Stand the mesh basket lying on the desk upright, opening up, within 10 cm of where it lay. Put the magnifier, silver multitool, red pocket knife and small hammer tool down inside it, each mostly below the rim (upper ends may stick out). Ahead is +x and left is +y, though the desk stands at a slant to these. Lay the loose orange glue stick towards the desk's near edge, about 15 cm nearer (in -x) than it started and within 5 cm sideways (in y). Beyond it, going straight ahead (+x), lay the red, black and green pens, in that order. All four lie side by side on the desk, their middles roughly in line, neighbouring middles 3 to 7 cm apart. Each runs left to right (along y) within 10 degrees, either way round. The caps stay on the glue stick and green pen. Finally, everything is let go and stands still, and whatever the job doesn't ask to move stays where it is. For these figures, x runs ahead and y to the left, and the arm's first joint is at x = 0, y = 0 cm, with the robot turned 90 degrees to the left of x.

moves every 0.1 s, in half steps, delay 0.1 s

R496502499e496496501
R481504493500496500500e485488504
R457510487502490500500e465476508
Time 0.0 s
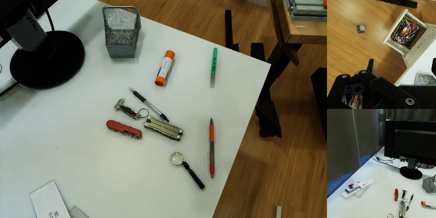C563 R550511442504600503513502401087e664463442

R427518473502482502500e441460513
R398528459504474499500e413446516
R376538447506468499500e385434516
R355550432506462497500e356430513
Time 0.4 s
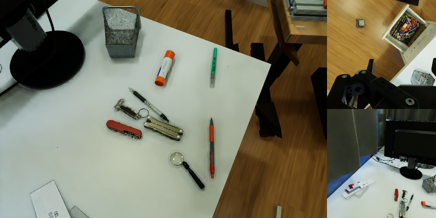C563 R541515438502600504521503402087e658459443

R341564416506458497500e333430504
R334582397508452497500e313436495
R331602377508448497500e297450482
R335624356506446497500e286466467
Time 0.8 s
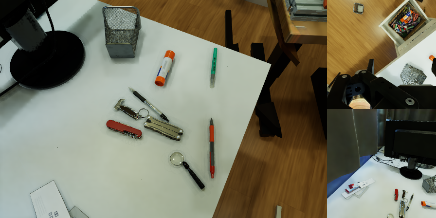C563 R521526425500600506540505409087e638451444

R347644338504444497500e282484452
R363664325504442497500e281506438
R384680316502442498500e287526423
R418628369502458498500e349528439
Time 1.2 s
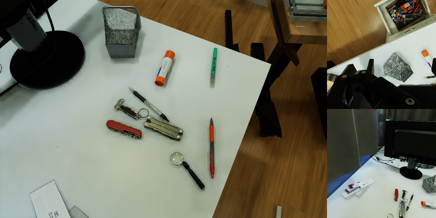C563 R502549401499600507564506423087e610448439

R434634367500458498500e358542434
R447644359498456500500e367554426
R462666338496452501500e366570412
R483688329496452499500e369586401
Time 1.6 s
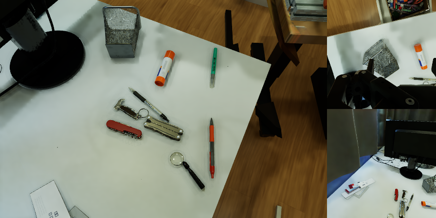C563 R495575376499600505581504441087e587455427

R499692338495454497500e379596400
R508682357494458499500e398598405
R513658378494462499500e418592418
R513630401494468501500e438582431
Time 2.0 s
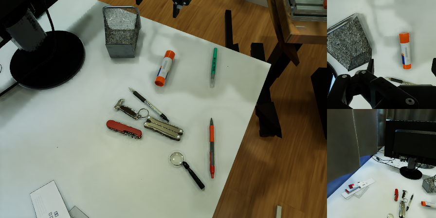C563 R500604354501600502591500460087e572466414

R508596424496474501500e455566448
R498558448496482503500e472546466
R489526467498488502500e485526482
R483504480499492504500
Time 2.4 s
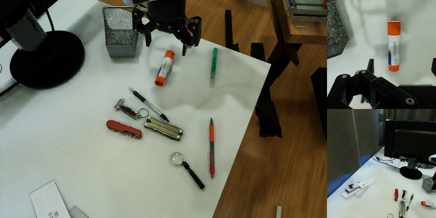C563 R503617346502600501595498468087e566474407

R482494487499494504500
R484492490
R487494492
R487494492
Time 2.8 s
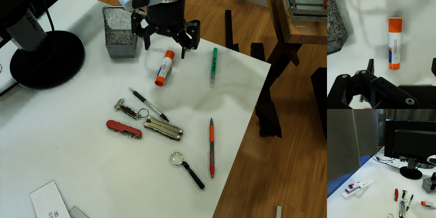C563 R503618345501600501595499469087e565475406

R489496494
R493498495
R495500497
R498502498
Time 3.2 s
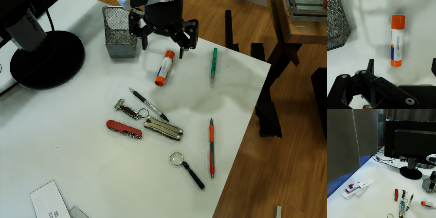C563 R501617344500600500596500471087e565475406

hold
hold
hold
hold
hold
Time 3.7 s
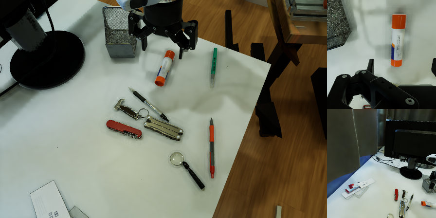C563 R501617344500600500596500471087e565476406

hold
R502528500500502500460
R504552497500502500460
R504554497500502500460
R500560498500502500466
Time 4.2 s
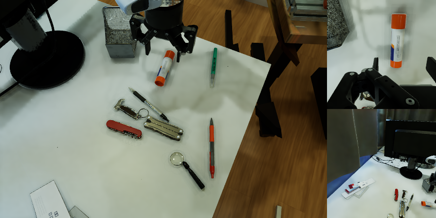C563 R502622344500600500596499471064e564478405

R496552499500502500476
R494546499500502502486
R494538499502502502495
R496530499
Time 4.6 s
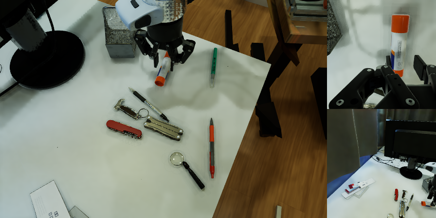C563 R502629344501600500596499472040e561482403

R495520497
R495516497
R496516499
R496514501
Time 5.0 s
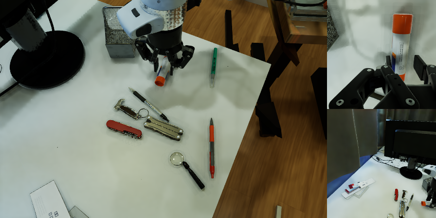C563 R502632343501600500596499472040e560485402

R496516503
R496518503
R496514503
R496508501
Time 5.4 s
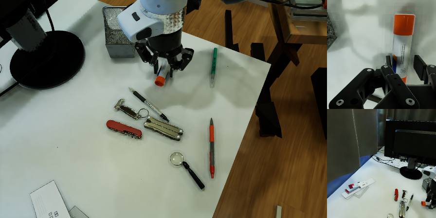C563 R502634343501600500596499472040e559486401

R496502501
hold
hold
hold
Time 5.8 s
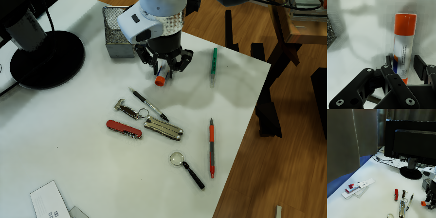C563 R502635343501600500596499472040e559487401

hold
hold
hold
hold
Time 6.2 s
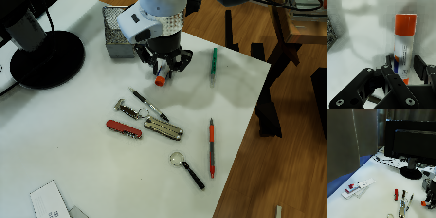C563 R501635343500600501596500471040e559487400

hold
hold
R502500500500500500460
R502500500500500500460
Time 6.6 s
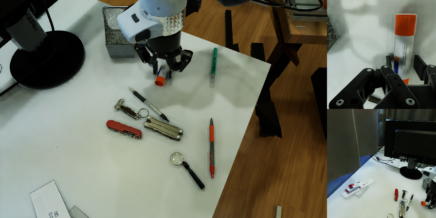C563 R501635343500600501596500470039e559487400

R502500500500500500462
R500500500500500500472
R500500502500500500474
R500500502500500500474
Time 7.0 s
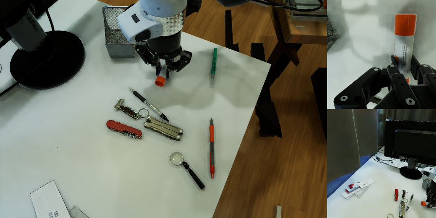C563 R501635343500600501596500470025e560486401

R500500502500500500474
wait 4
R506464499
R510428498500498500490
R538420494500494500490
R571422491500490498490
R602434492501486496490
R616454494503486495490
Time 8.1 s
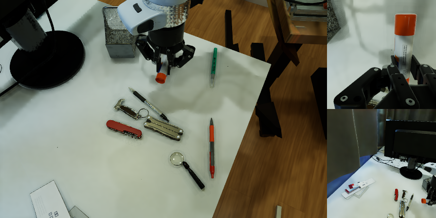C563 R505626340498600499597501474025e564481401

R618470493503486495490
R616478494502486498490
R587482498500490498490
R585484497500490498490
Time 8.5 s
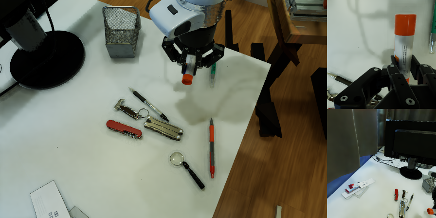C563 R521624337500600501598500481025e570475401

R587484496500490498490
R596484491498488500490
R580482493498490500490
R578496494498490500490
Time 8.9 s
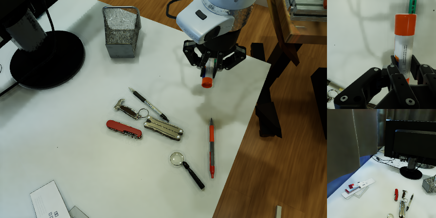C563 R530625335500600501599500485025e573474400

R570508495500490500490
R566516496500490500490
R560518496500490500490
R540524498498494500490
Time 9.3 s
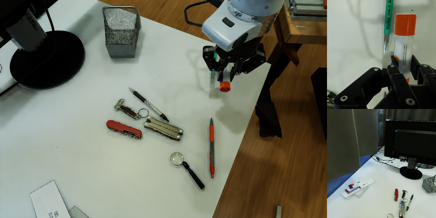C563 R540626333500600501600500491025e576473398

R520528501
R507530505
R501528504
R500526502
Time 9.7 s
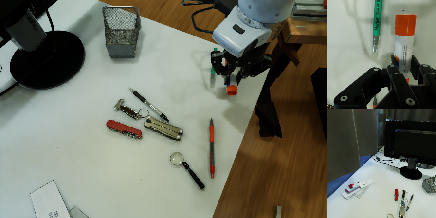C563 R544630334500600500600500492025e576474396

R502520498
R501518496
R501518494
R499516492
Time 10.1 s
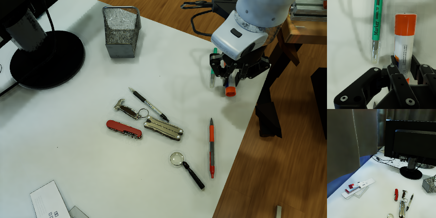C563 R544633334500600500600500492025e575476395

R499512492
R499508492
R498506490
R498504490
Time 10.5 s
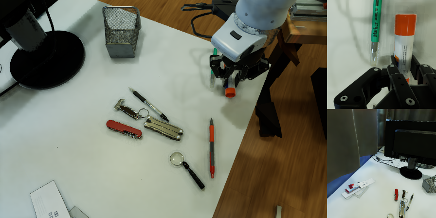C563 R544634335500600500600500492025e575477394

R496504490
R497504492
R497504496
hold
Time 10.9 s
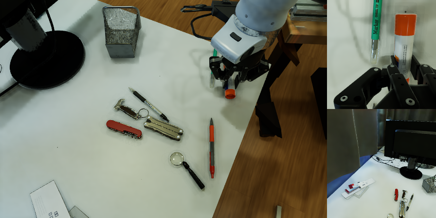C563 R544635333500600500600500493025e575477394

hold
hold
hold
hold
R502498500500500500514
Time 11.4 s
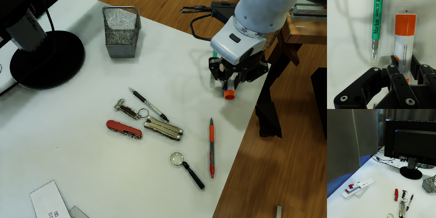C563 R544635333500600500600500493025e575478393

R502498500500500500514
R502498500500500500514
R500498502502500500508
hold
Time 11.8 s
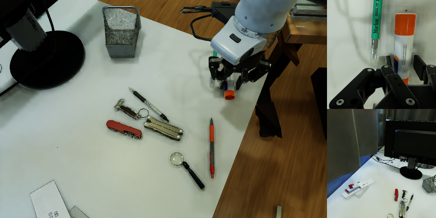C563 R544635333500600500600500493039e575478393

hold
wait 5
R500466502
R500434502502502500500
R502418510506518497488
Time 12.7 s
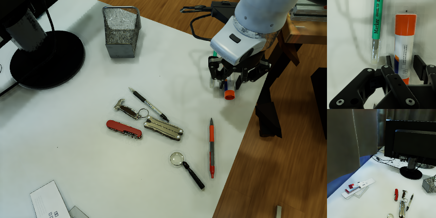C563 R544634333500600501600500492039e575477394

R507412519508534497488
R512428537509546494491
R516446552511552494500
R519466568513554492500
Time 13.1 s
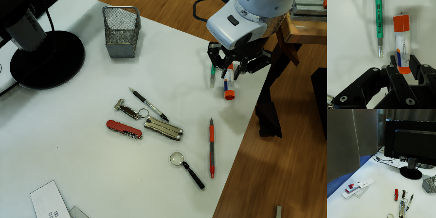C563 R542623335500600505597501477027e579471398

R518478576513554492500
R516484576511554490500
R516486576511554490500
R518486574511554490500
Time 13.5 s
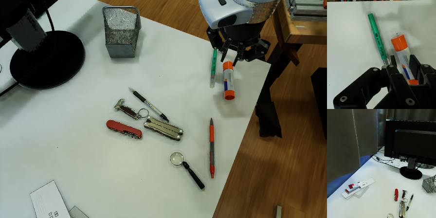C563 R542621344506599512587501451027e581467401

R518484574508554489500
R518484574508556487500
R516484574508556487500
R514484575506556487500
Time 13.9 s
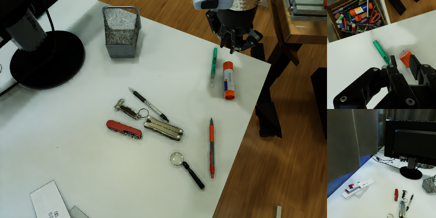C563 R543620355516598516568501426027e581465404

R514484573506556485500
R512484573504556485500
R509482571504554485500
R505482570502554486500
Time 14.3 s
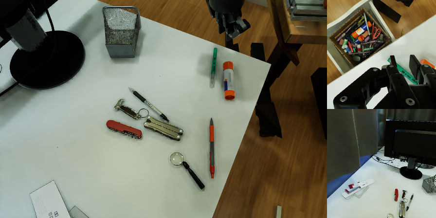C563 R542619365526596514545501411027e580464408

R505482568501556484500
R500482565499556484500
R496482563499556484500
R491484560497556484500
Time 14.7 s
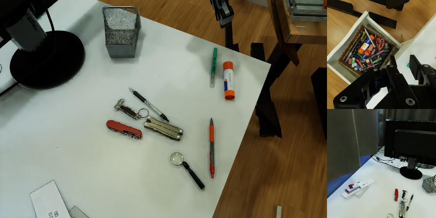C563 R540617375536593507518501402027e578463412

R487484557497556484500
R482484551495556483500
R477484548495556483500
R468482542494556485500
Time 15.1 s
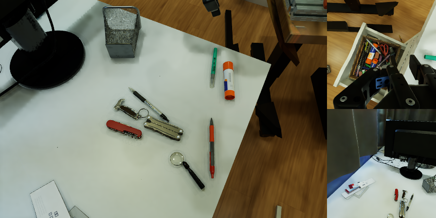C563 R536616384544590496491501400027e575463417

R461484535492556485500
R456484529492556485500
R451488526490556485500
R447492521490556485500
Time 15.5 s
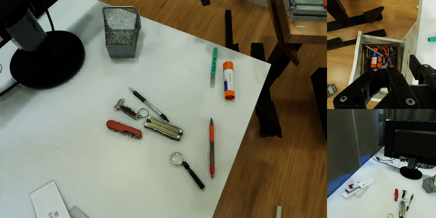C563 R530613390546587482464500407027e572463421

R442496517489556483500
R440500516487556484500
R437502512488556486500
R435504510486556486500
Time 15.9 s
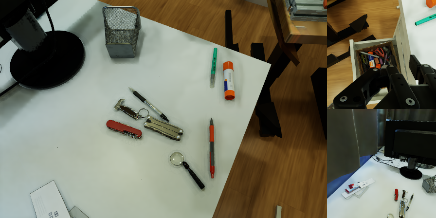C563 R523611393545583467442499418027e569464425

R433504509486556488500
R433504509486558488500
R431502509484558488500
R431502509484556490500
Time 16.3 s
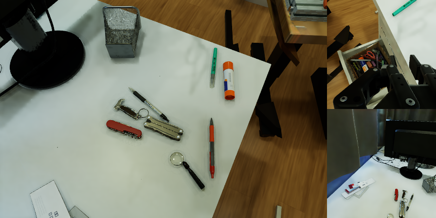C563 R513611395538578451422498438027e565466429

R431502511482556491500
R431502511483556493500
R431502513483556493500
R429502513483558493500
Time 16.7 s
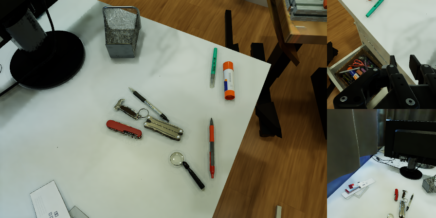C563 R504609396525573436408498462027e563467432

R429504513481558495500
R431508509483556497500
R436512506485550496500
R448516504488542498500
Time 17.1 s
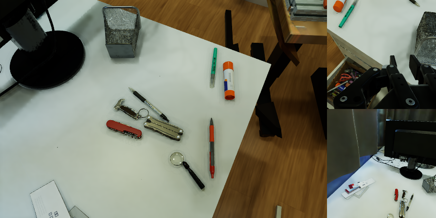C563 R494608397507567426401498488027e561469434

R459522496492532499500
R469526495496524501500
R475530494498518500500
R477530494500514500500
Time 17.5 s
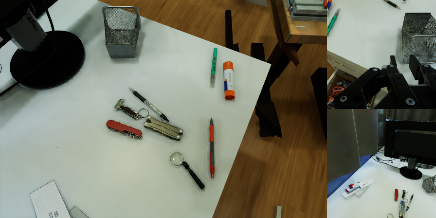C563 R489609396498563422400499502027e559470435

R477530496500514502500
R477530498500514502500
R477528498500514502500
R482526503500512502500
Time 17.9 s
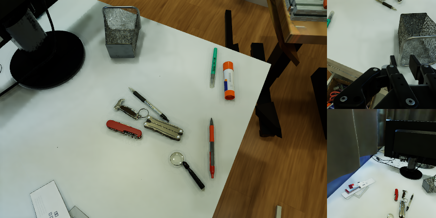C563 R487611393494562422400499506027e558471434

R485522506500510502500
R489520510502508502500
R489518510502506502500
R489518510502506502500
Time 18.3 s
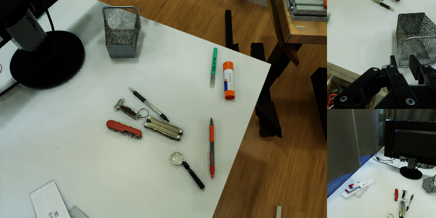C563 R487611393494561421400499508027e557472434

R491518509502506502500
R493516509500506502500
R495512507
R497506505
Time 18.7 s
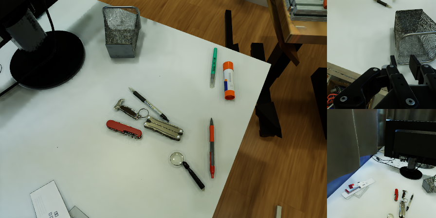C563 R486613394491562422401499511027e556473435

hold
hold
hold
hold
